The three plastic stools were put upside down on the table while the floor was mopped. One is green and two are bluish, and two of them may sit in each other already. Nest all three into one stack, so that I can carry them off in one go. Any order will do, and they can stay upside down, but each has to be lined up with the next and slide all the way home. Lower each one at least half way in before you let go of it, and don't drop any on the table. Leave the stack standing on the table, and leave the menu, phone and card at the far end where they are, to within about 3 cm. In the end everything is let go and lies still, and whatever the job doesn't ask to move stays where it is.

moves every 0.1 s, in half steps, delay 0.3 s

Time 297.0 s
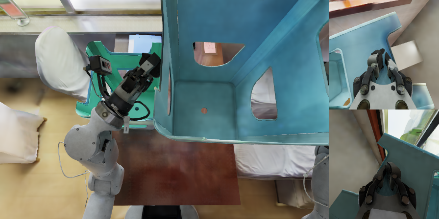C572 R587592308463452579492587549000e623676199 L494593313562467571488406467000e445689242

R410482509504490496500 L492480499502506502500
R406492507502488494500 L490486497502504500500
R397496514500490494500 L478490502502504500500
R379496517500488494500 L463490509502502498500
R402500510500488494500e465496539 L486490499
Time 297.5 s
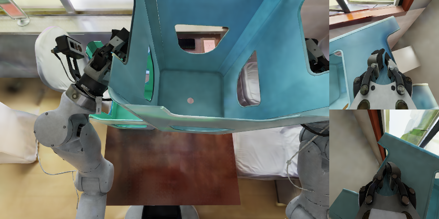C572 R573584315463451579491586550000e615671213 L479585321557466575488406467000e438680244

R404500507500488496500e465498539 L490492497502506500500
R395500512500488498500 L480494502502504502500
R377504518498486494500 L464492507504502500500
R400506508498488494500 L488490497
R404502503498488494500 L490494499502504500500
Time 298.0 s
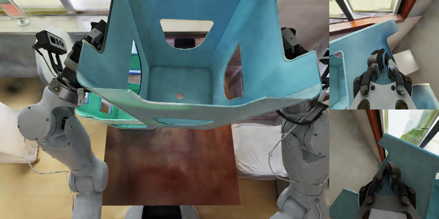C572 R560583321463452580491587548000e608669220 L466585326552466578488406467000e433679244

R394500508498488496500 L480494504502504500500
R377504514498488494500 L465492509502502500500
R398504504500488494500 L488490499
R402502502500488496500e454498530 L492490499502504500500
R392500506500488496500e443496535 L482492503502502500500
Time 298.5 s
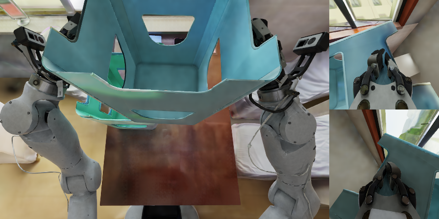C572 R546583327463455581491589545000e600667227 L452585332547465581488406467000e427678243

R374506510498486496500 L465492509502500500500
R398508502498488494500 L490490499504504500500
R400506500500488494500 L492492501504506500500
R392504502502488496500 L483496507502504500500
R374510506502488496500 L467498513502502500500
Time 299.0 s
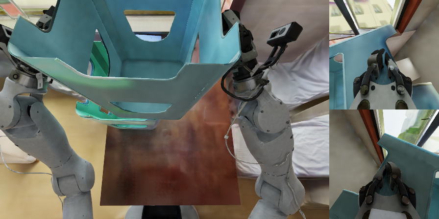C572 R532584333462457582490590543000e590665234 L437586337540465585488406467000e422676242

R400508498502488494500 L492490501504506500500
R399510496502488494500 L494496502502506500500
R398510500502488496500 L490500505502504500500
R390514499502488494500e437502517 L483502507
R401512494502490494500e445502514 L496496502504504500500
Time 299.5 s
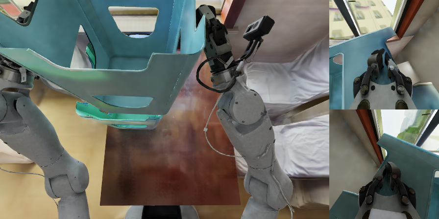C572 R520585339462458582490590542000e580663237 L425587341535465587488406467000e418674241

R415508489500486496500 L510492497504506502500
R423508486502488496500 L518492497504508502500
R423506484504488496500 L518494497504508502500
R425508484504488496500 L520494496504508502500
R428508484502488494500 L524492494504508502500
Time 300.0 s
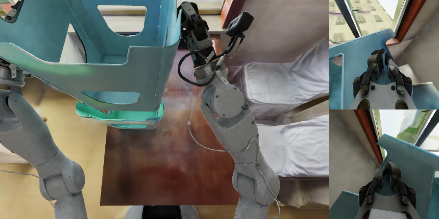C572 R511587343462458583491591541000e571662239 L415590345530465589488406467000e415673240

R430508481502488494500 L526492494502510502500
R430506481504488496500 L524490494504510502500
R430504479504488496500 L524490494504508502500
R432508481502490494500 L526490494504508502500
R436506481502490494500 L529488492504510502500
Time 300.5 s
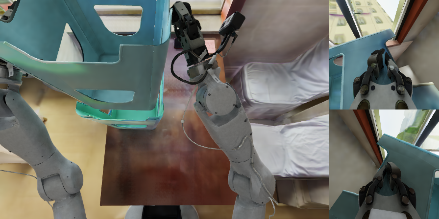C572 R507589345462458582490590542000e568662240 L411592347529465589488406467000e413672240

R440502479502488494500 L533486489504510502500
R444500476502488496500 L537484489504510502500
R446500474504488496500 L537484489504510502500
R446500474504488496500 L537484489504510502500
R446500474504488496500 L537484489504510502500
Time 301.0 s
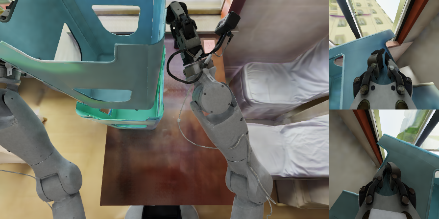C572 R505590346462458583491590542000e566662240 L409592347528465590488406467000e413672240

R446498474502488496500 L537484489504510502500
R446498474502488496500 L539484489504512502500
R446498474504488496500 L539484489504512502500
R446498474504488496500 L539484489504510502500
R446498474504488496500 L539486489504510502500
R446498474504488494500 L537486489504510502500
R446500474504490494500 L537488489504510502500
R446500476502490496500 L539488491504510502500
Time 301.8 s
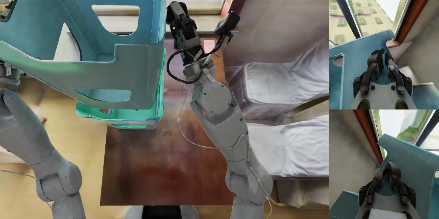C572 R505590346462458582490590542000e566662240 L409592347528465590488406467000e413672240

R446500476502488496500 L539488491504510502500
R446498474502488496500 L537490491504510502500
R446498474504488496500 L539490491504512502500
R446512476502488496500 L540502493502514502500
R446524476498488496500 L540514495500516504500
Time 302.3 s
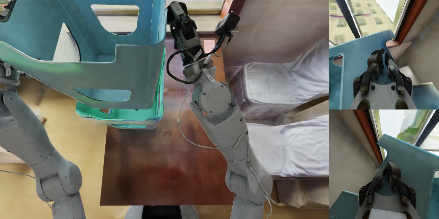C572 R505590346462458583491590542000e566662240 L409592347527465590488406467000e412672240

R446546480494488494500 L540534495496520504500
R446556480492486495500 L540546495492524505500
R446568482490486497500 L542558499490526505500
R446574482488486497500 L540562499490524505500
R448558482492486497500 L540550499494520504500
R448556480492486499500e496540506 L542550497494520504500
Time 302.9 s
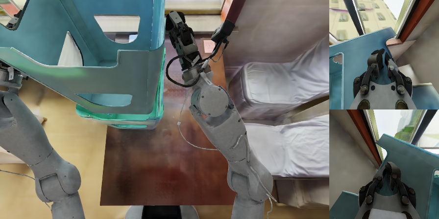C572 R504599346461463585490593536000e569667241 L409601348535470589488405473000e410675239

R448564480490488499500e494546506 L542556497492522505500
R446570482488486499500 L540560497490520503500
R446570482488486497500 L540560497490518501500
R448570480488486499500 L540564497490516503500
R448566478490486499500 L540558495490516503500
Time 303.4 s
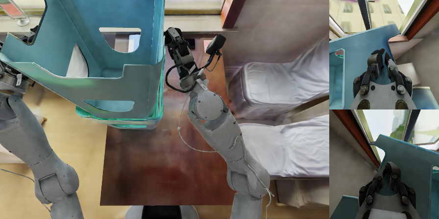C572 R503616348461473588489596525000e572676242 L409617350543480588488402483000e407681237

R448568480490486499500 L540558495492516501500
R448572480488486499500 L540560493494514500500
R448572480488486499500e490544499 L540558493494514500500
R446570478490484499500e488546499 L537554491496514498500
R444570478490484501500 L533554491498512498500e514542497
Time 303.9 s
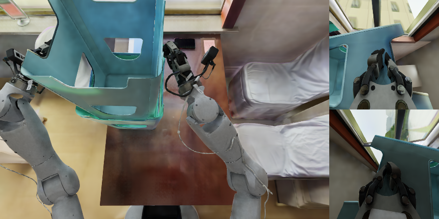C572 R503633349460482590489598514000e574685242 L409636351546490588488401495000e405688236

R442566476490484501500 L531554492500512498500e516540497
R448566478492486501500 L538554493502512498500
R450570478494488500500 L540558493502512498500
R450568478496488500500 L540558493502512498500
R450568476498486500500 L539556491504512498500
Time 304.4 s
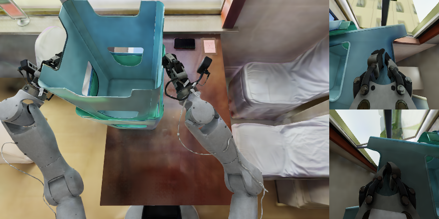C572 R502651350458492590488599504000e574694240 L408653352547495588489401501000e405698233

R452568474500486500500e493548489 L539556489504512498500
R452568474500486500500e491548487 L537556489504512498500
R452568474500486502500 L535556489504512496500
R454564472502488502500 L533558489504512496500
R456548473500488500500 L535542491502512498500
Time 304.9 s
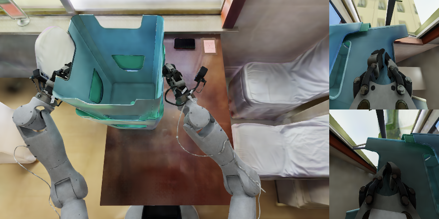C572 R502669351458495591489599500000e576703238 L408671352547496588489401501000e406708230

R456544473500488500500 L533536491502510498500
R458542473502488500500 L531536492504510498500
R458546475502488500500 L531540492502510498500
R458536477502488500500e489528489 L531532492502510498500
R458524477502488500500e487522493 L531518492504510496500
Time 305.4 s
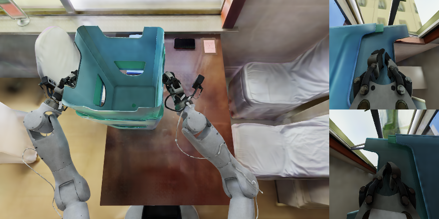C572 R501684350458495591488599500000e577711235 L408685351548495588489401501000e406714226

R458516479500488504500 L530510494504510496500
R466502479500488502500 L520496494504510498500
R476496480500490502500 L512490495504508498500
R480492479502490502500 L508484495504508498500
R485492483502492502500 L506484496504506500500
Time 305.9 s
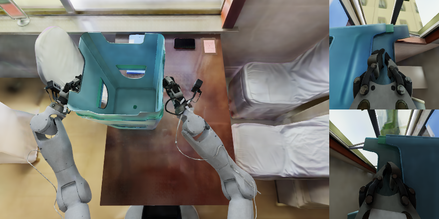C572 R501692349457495590489599500000e577715232 L408694351549496587489401502000e407717225

R489494487502494502500 L502484498
R491492491 L502488498
R491492491 L502490498
R491492491 L498492498
R493492490 L496492498
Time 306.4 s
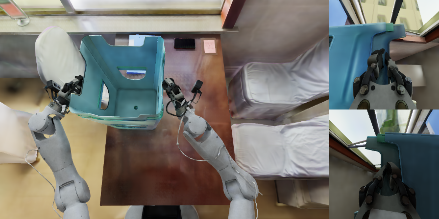C572 R502693348454496589489599499000e579715232 L407693351551495586488401501000e406715225

R495494492 L494494498
R498496494 L492494499
R502498494 L490496499
R506500496 L488494499
R510502497 L486496499
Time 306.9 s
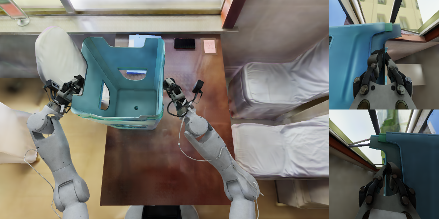C572 R502691347453495588488599500000e580715231 L407692350552494585488401501000e405714226

R514502499 L486496499
R512502499 L490496499
R506502500 L496496500
L498496500
L500496498
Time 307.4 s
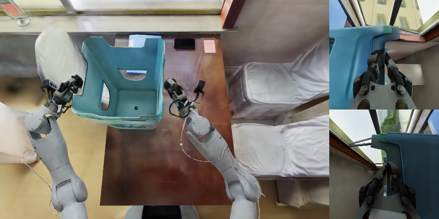C572 R504691346452494588488599500000e581715231 L404692350552494585488401501000e404713226

L500494498
L500496498
hold
hold
hold
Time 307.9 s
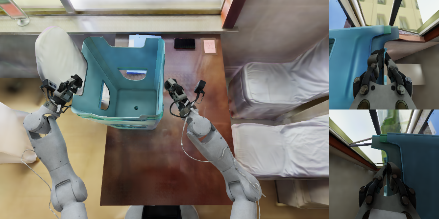C572 R504691346452494588488599500000e582716230 L403692351552494585488401500000e403712226

hold
R520498494500500500514 L480498496500500500514
R541496491500500500512 L459496493500500500512
R557490480500502500540 L442484482500498500540
R560482467500502498540 L440476471500500498540
R548482468500500498537 L448478470502500498537
R549468456500500500540 L449464458502498500540
R551454440500500500540 L447448442500498500540
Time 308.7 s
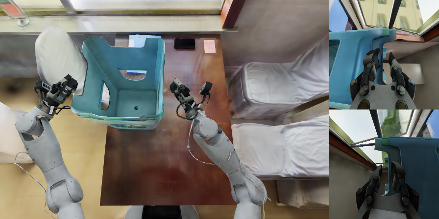C572 R512689343452494588488599500032e588716227 L396690347553494585488401501032e400710225

R548438442502502498540e538502469 L449436444502498500540
R536436453502502498537e524500478 L460436453502498500537
R521444466502500502524 L476446470500500500524
R515456481502500500510 L482456481502500500510
R507476491 L491474491
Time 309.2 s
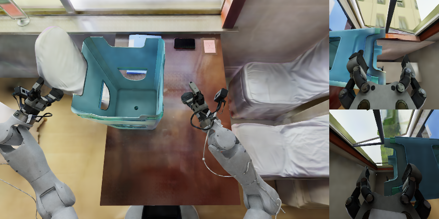C572 R523678330452495588488599500104e599715220 L384679336553494585487401500104e393709220

R504488498 L498490496
L498496500
L498496500
L498496500
L498496500
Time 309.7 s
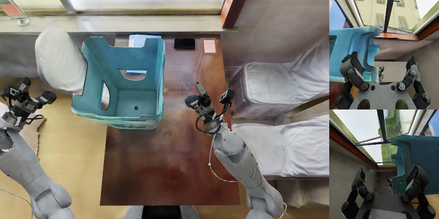C572 R526671327452494587488599501120e601714219 L381672332553493585488401500120e390707219

hold
hold
hold
hold
hold
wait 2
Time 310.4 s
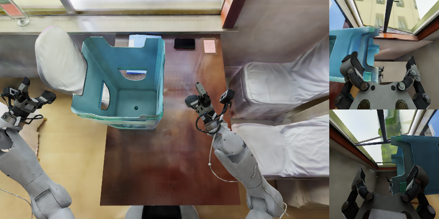C572 R526671327452494587488599501120e601714219 L381672332553493585487401500120e390707219

hold
hold
hold
hold
hold
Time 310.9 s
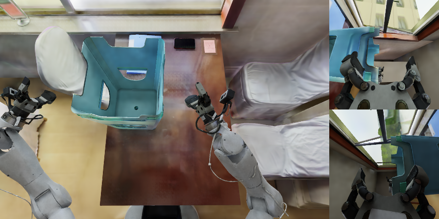C572 R526671327452494588488599501120e601714219 L381672332553493585487401500120e390707219

hold
hold
hold
hold
hold
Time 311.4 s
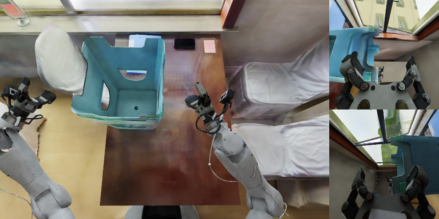C572 R526671327452494588488599501120e601714219 L381672332553493585487401500120e390707219

done
